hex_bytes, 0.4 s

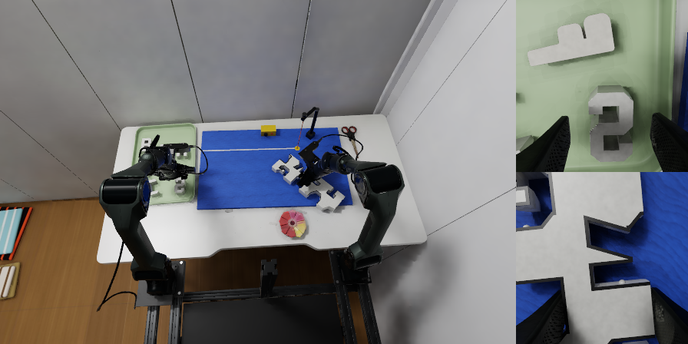R 192 1019 533, -24 93 27, 75 0 66, 61. L -310 991 512, -1 98 18, 100 0 6, 55. Camera 1057, 0 88 47, 100 0 0

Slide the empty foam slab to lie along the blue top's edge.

70E9BE79F710806AA167C8008008008008008006FB
